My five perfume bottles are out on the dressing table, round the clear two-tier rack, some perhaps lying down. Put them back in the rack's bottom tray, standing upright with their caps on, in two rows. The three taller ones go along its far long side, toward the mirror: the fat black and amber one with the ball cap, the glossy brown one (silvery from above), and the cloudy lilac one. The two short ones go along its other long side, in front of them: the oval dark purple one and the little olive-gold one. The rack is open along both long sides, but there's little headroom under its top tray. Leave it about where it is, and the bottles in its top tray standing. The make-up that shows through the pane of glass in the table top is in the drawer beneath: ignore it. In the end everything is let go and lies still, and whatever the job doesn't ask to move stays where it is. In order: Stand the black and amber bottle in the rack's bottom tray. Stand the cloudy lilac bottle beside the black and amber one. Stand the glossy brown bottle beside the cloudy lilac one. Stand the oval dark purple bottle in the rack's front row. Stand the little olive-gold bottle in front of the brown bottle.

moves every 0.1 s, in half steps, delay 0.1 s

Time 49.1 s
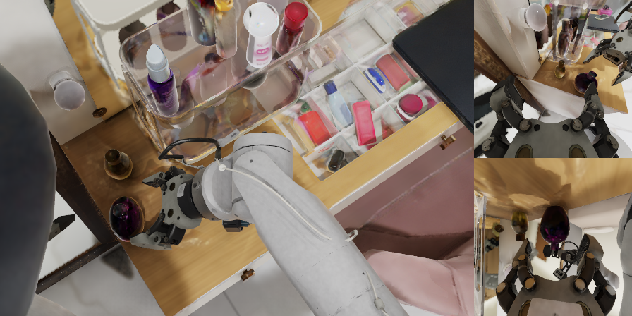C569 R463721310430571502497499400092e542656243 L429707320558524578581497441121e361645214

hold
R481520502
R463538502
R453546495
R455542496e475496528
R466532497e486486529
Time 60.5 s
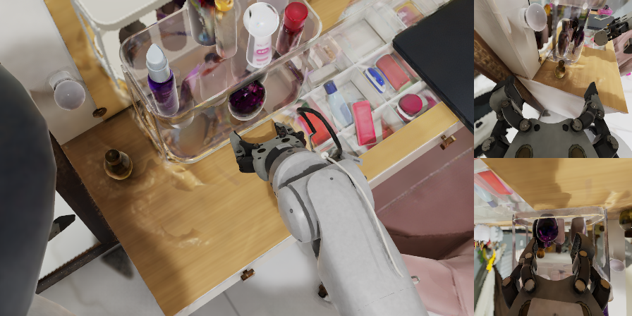C569 R504719340469570564410499457068e551657228 L429707320558524578581497441121e361645214

R442504451497496501500
R435504455497494501500
R436504457e484522479
R434506458499496502500e479524479
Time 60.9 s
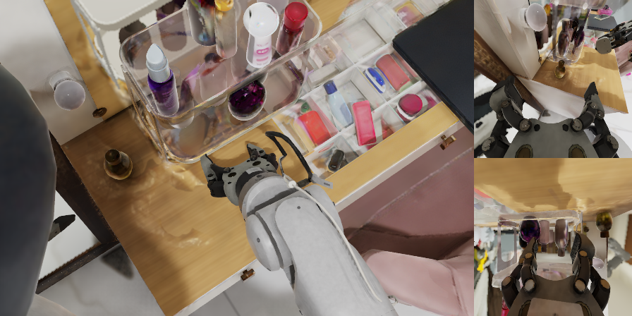C569 R493719331469571563411500455068e550659223 L429707320558524578581497441121e361645214

R430504461
R431504464499496502500
R427504464
R427504468498496499500
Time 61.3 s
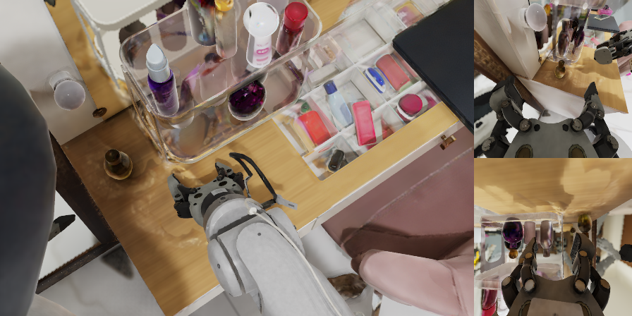C569 R479720323467571562411499454068e546663222 L429707320558524578581497441121e361645214

R423504471498494499500
R422504481499494502500
R421504488e454526511
R430506506498496499500e449524522
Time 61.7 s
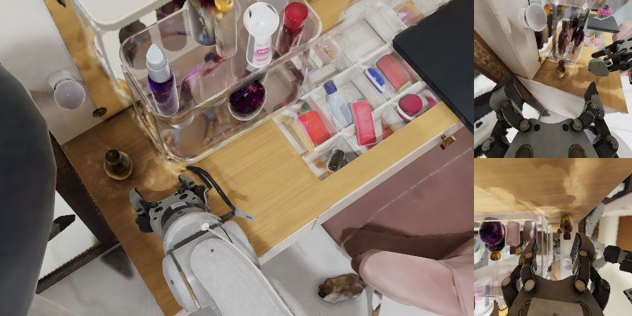C569 R466720320466572561413499451068e541666224 L429707320558524578581497441121e361645214

R438506516
R454502520
R470502521
R478502522498498499500
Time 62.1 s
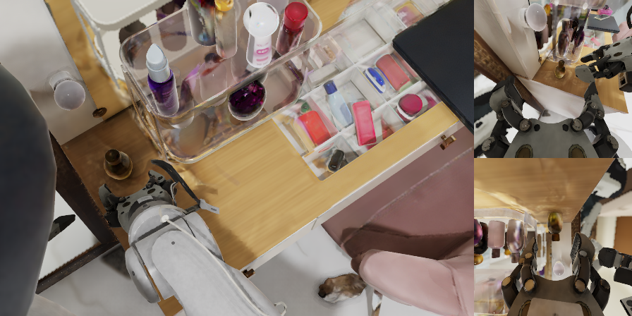C569 R457721324465572559413498450068e533669228 L429707320558524578581497441121e361645214

R482502522
R482500518
R488502512
R488502510
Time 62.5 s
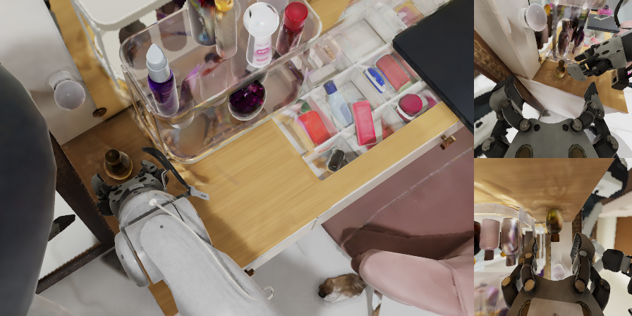C569 R454722327465573559413499450068e530669232 L429707320558524578581497441121e361645214

R490502511
R489500513
R489500513501500498500
R491500509
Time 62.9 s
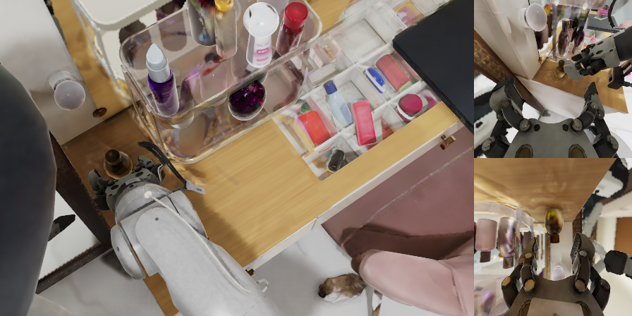C569 R452722330465573559413499450068e528669234 L429707320558524578581497441121e361645214

R494500504
hold
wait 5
R492520516
R484540532
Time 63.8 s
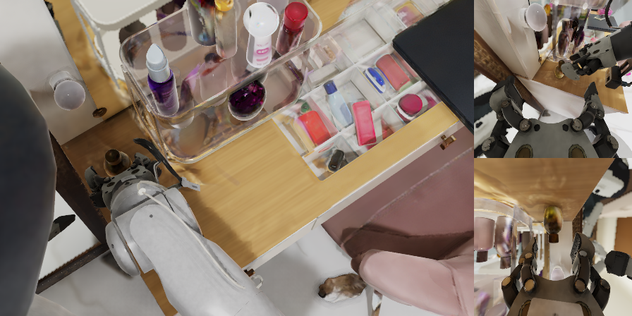C569 R451725332466573559413500451068e525669236 L429707320558524578581497441121e361645214

R478544536
R477540533
R484520519
R488512512
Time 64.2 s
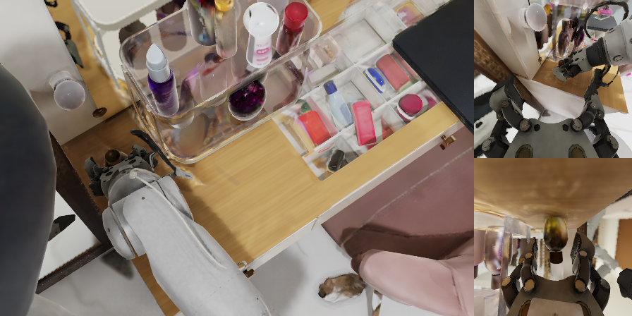C569 R449731338466573559413500451068e519669240 L429707320558524578581497441121e361645214

R487514513
R491510509499498502460
R493502501499498502460
R496498500499498502460
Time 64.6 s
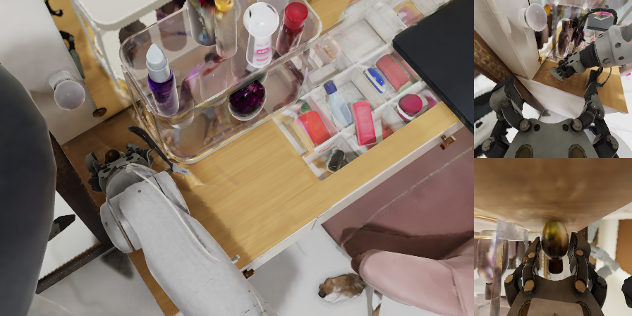C569 R448733339466574559413500450048e517668242 L429707320558524578581497441121e361645214

R498498499499498502460
R498498499500500500460
R498498499500500500460
R498482499
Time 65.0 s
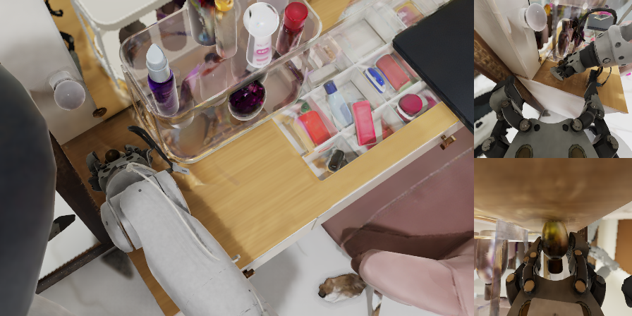C569 R447733339466574558414499450048e518668242 L429707320558524578581497441121e361645214

R497466501
R500452504
R503450504e505502494
R501470503e499504493
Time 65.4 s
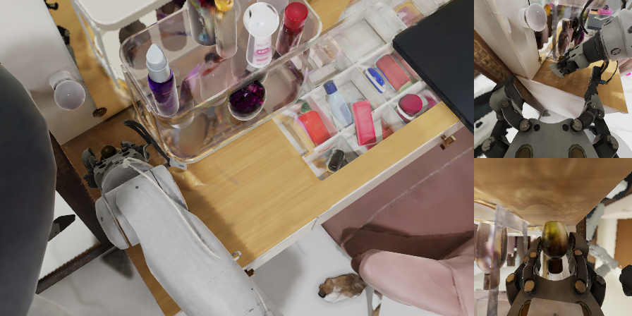C569 R448725339466574558413500450048e519668242 L429707320558524578581497441121e361645214

R497490501
hold
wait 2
R509498478
R522498455503498499490
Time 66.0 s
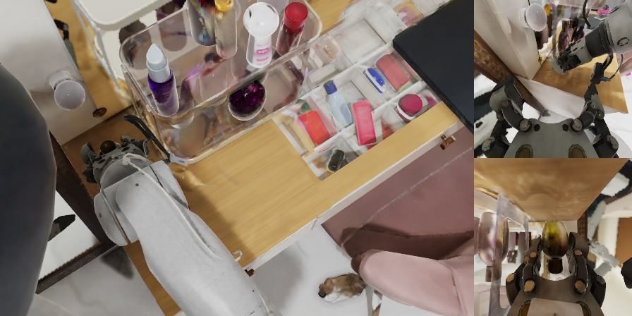C569 R448724338465573558414499450048e521669239 L429707320558524578581497441121e361645214

R539502448
R549504446501498498490
R555502452501496498490
R558502455
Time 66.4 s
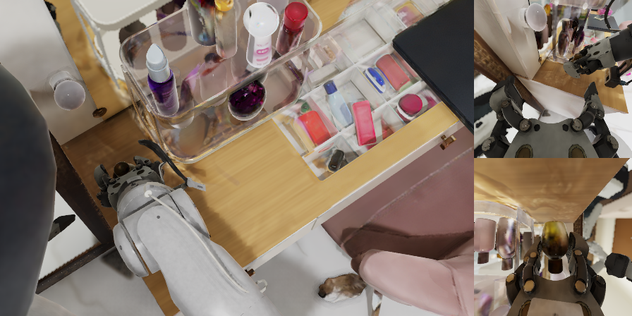C569 R456724328465573559415501448048e529669230 L429707320558524578581497441121e361645214

R563500464500496500490e543498445
R564498469502494501490e540496446
R570498481502496501490
R570498490500496500490
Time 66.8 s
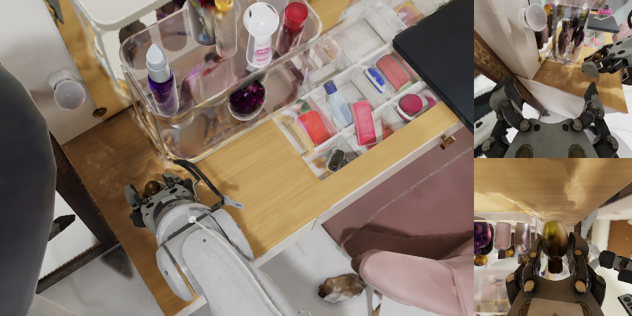C569 R468723321462572557417500444048e538668222 L429707320558524578581497441121e361645214

R572498507500496500490
R573496520500494500490
R574496530501494498490
R571496537501496498490
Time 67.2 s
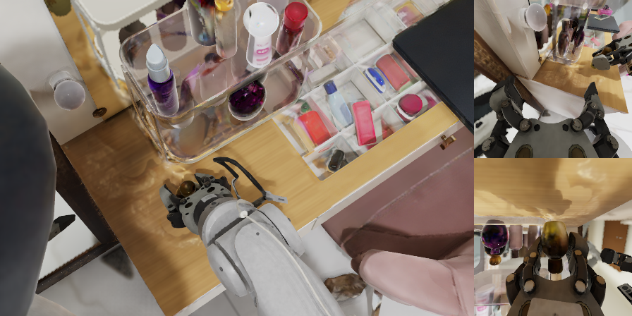C569 R482723324458573555420500439048e545664221 L429707320558524578581497441121e361645214

R561496539498496499490
R550496538
R539494535500498500490e496498516
R526494529e493500514
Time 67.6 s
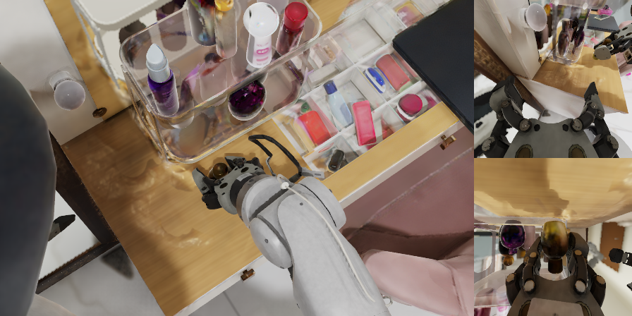C569 R492722331457573552422499437048e547662225 L429707320558524578581497441121e361645214

R521498526
R516498521500498500490
R513496520
R510496516
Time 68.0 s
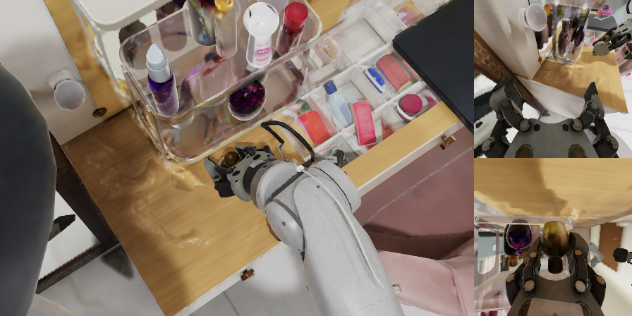C569 R495723334456574552423499436048e546661227 L429707320558524578581497441121e361645214

R506496514
R506496514
R508496515
R508496515502498501490
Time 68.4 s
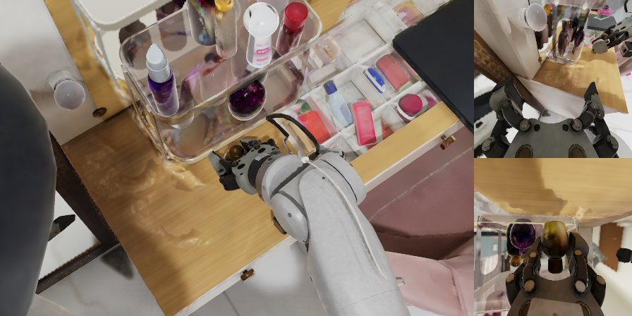C569 R497723336456574552423499436048e546661229 L429707320558524578581497441121e361645214

R504496509
R502496505
hold
hold
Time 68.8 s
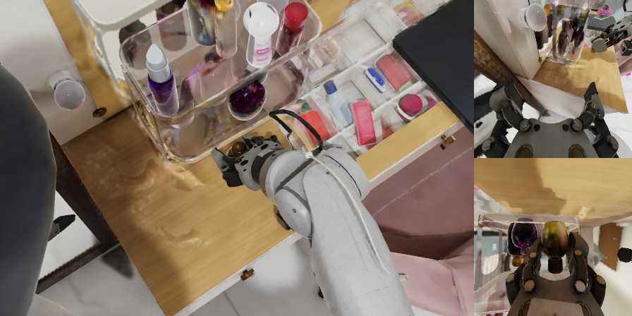C569 R497722337456573552424499436048e545660231 L429707320558524578581497441121e361645214

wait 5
R484498519502496501490
R470496539502494501490
R457494550504490500490
R454496553506488501490
R458504548506490501490
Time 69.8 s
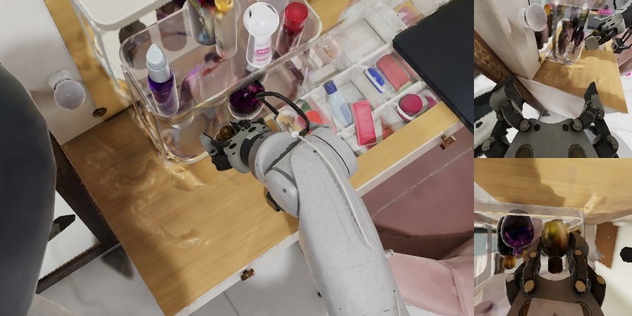C569 R490722346452571551428500431048e540659239 L429707320558524578581497441121e361645214

R463510542504492500490
R476510526
R483516516
R488524512
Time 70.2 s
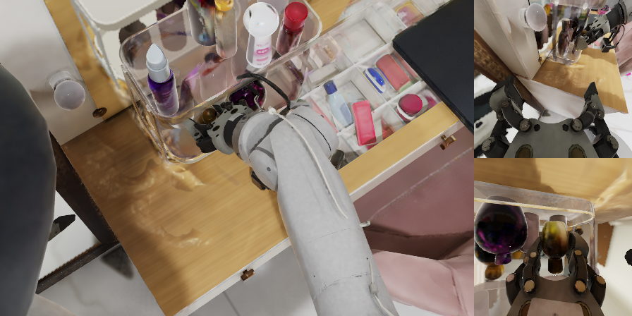C569 R485723353450570551430502428048e534658246 L429707320558524578581497441121e361645214

R489526508
R493518505
R496514503498502499490
R498516499496506498490
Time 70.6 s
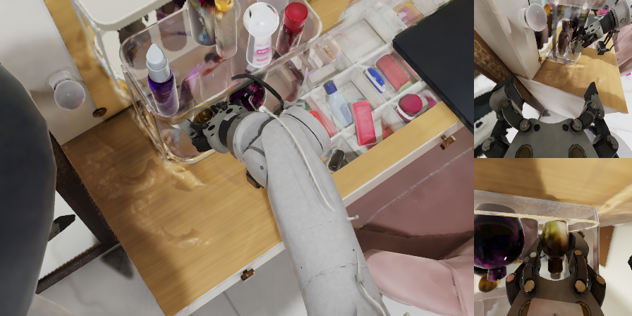C569 R483727354450570551430501429048e531658248 L429707320558524578581497441121e361645214

R500516500495510497490e484512496
R501516498495510497490
R501512498496510500490
R504514496494512499490
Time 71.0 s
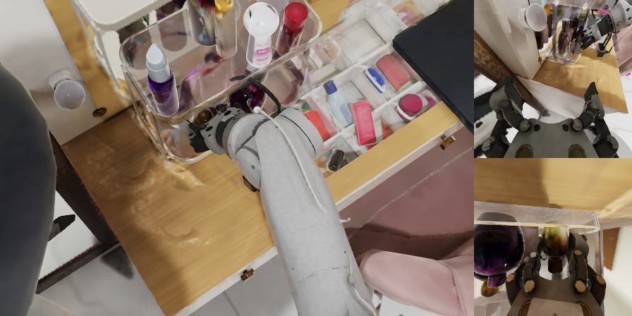C569 R484730354454572551426500433048e529660248 L429707320558524578581497441121e361645214

R503508499496508500490
hold
hold
hold
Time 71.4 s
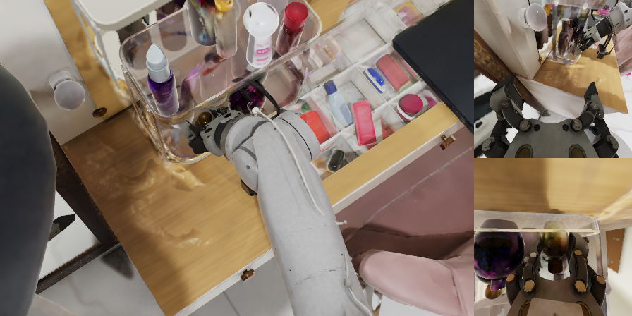C569 R484731354455573551424499435048e528660248 L429707320558524578581497441121e361645214

hold
R501500498500500500514
R501500498500500500512
R501500498500500500510
R501502498
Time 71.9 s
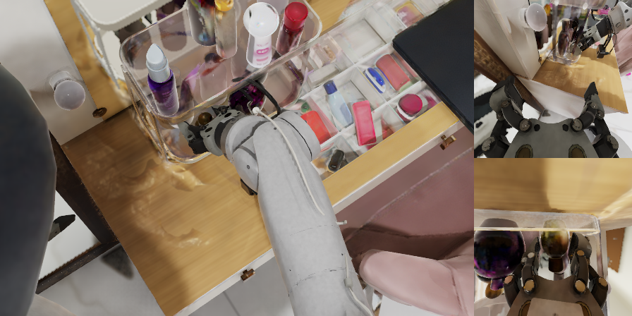C569 R484731354455573551424499435059e528660248 L429707320558524578581497441121e361645214

hold
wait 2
R506490492
R512478484
R526478475
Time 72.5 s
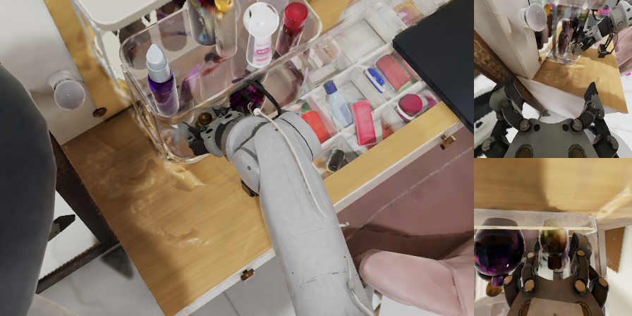C569 R485729352455573551424499435059e531661245 L429707320558524578581497441121e361645214

R532486467
R540486460
R541480458
R541476458
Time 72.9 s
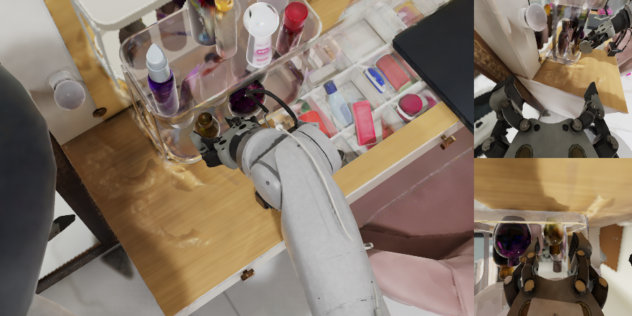C569 R491725344455573551424498435059e538662237 L429707320558524578581497441121e361645214

R537478461
R529482470e520506461
R523488476e512506468
R516490477
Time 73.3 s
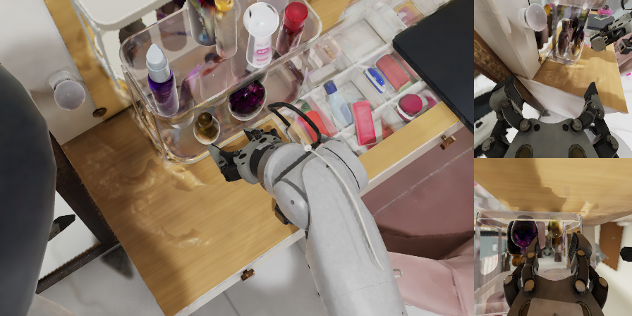C569 R498721338456573552423499436059e544662229 L429707320558524578581497441121e361645214

R514492480
R512492484
R509494487
R508496488
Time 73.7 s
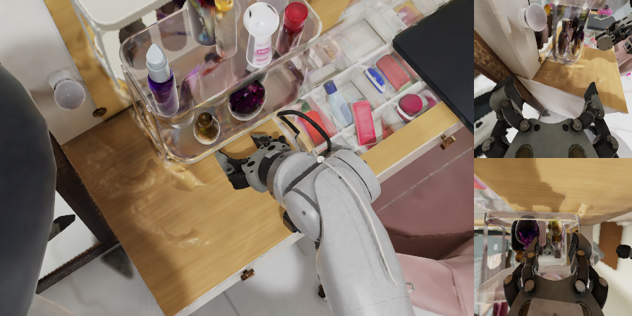C569 R500719335456573552423499436059e546662226 L429707320558524578581497441121e361645214

R507496490
R508494488
R506494487
R504498493
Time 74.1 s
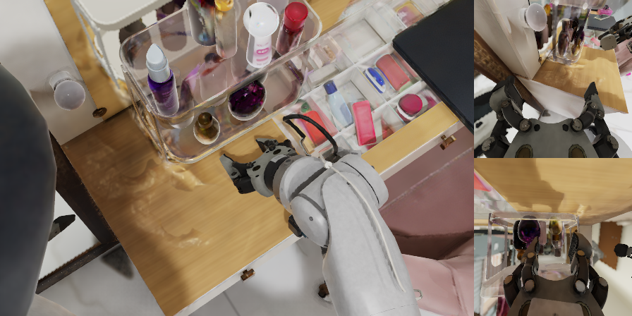C569 R502718333456573552423499436059e547662224 L429707320558524578581497441121e361645214

hold
hold
hold
hold
hold
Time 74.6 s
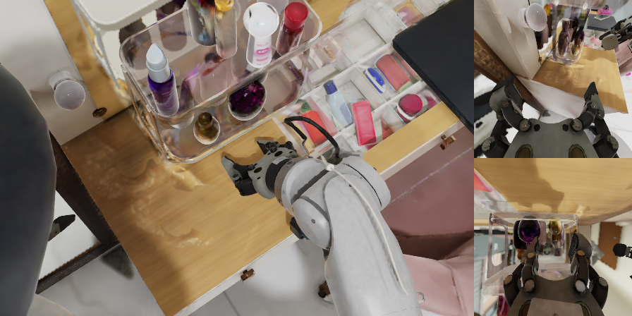C569 R502718333455573551424499436059e547662224 L429707320558524578581497441121e361645214

hold
hold
hold
hold
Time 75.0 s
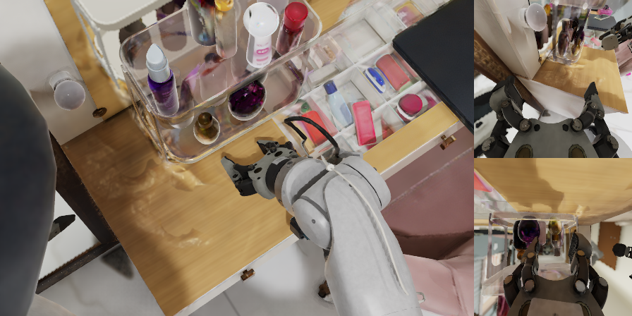C569 R502718333455573551424499435059e547662224 L429707320558524578581497441121e361645214

hold
hold
hold
hold
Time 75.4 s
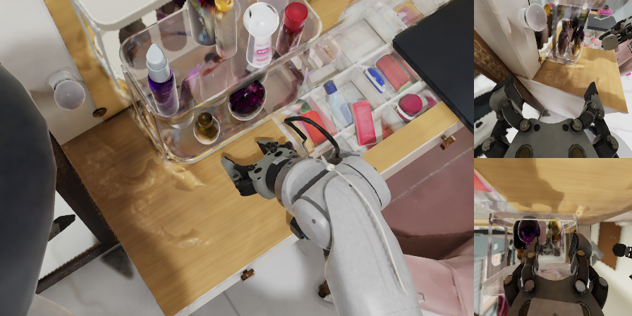C569 R502718333455573551424499435059e547662224 L429707320558524578581497441121e361645214

done
